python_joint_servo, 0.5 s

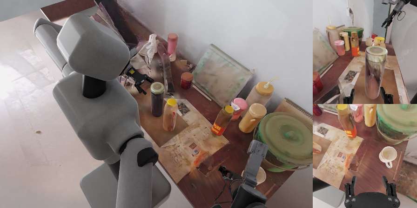R joints -71 48 90 -126 36 62 66, 255 -427 222, 50 24 -83, 36 -93 -4, 70. L joints -63 91 101 -119 -56 -15 -37, 296 138 136, 23 -90 -37, -97 -25 2, 70. Camera -93 -424 937, 36 46 -81, 79 -61 0
right.servo_j([-1.232, 0.835, 1.563, -2.201, 0.629, 1.082, 1.152])
right.gripper.move(0.070)
left.servo_j([-1.101, 1.594, 1.758, -2.077, -0.979, -0.269, -0.649])
left.gripper.move(0.070)

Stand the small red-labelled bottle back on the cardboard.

left.servo_j([-1.205, 1.155, 1.659, -1.727, -1.091, -0.112, -0.713])
